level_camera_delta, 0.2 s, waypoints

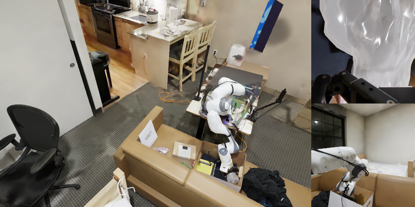R 694 1589 789, 40 90 -18, 91 -39 13, 88. Camera 1680, 0 66 75, 100 0 0

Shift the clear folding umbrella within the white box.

R499502500500500500499
